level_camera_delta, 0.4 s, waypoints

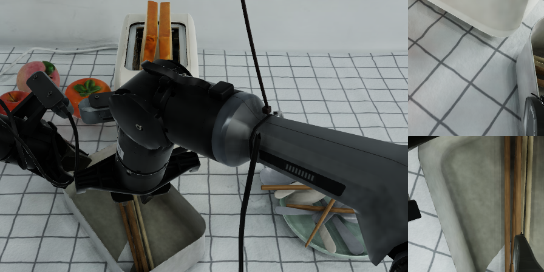R -82 439 358, -20 94 29, 93 10 34, 18. L -173 464 439, 53 74 41, 62 -1 -78, 2. Camera 520, 2 68 73, 100 -2 0

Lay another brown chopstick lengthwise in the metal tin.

R620480510507449487506 L499500500500501501498
